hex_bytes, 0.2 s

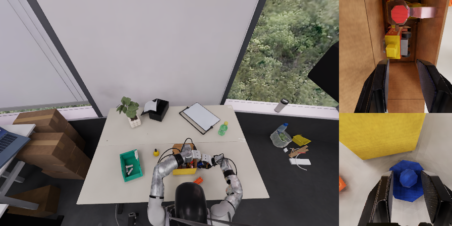R 208 1011 383, -69 71 10, 17 2 99, 30. L 92 903 364, 0 100 2, 4 2 -100, 31. Camera 1039, -1 76 65, 100 1 0

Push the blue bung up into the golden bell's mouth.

7FF7FC801800800800A4F80680176E800800800959
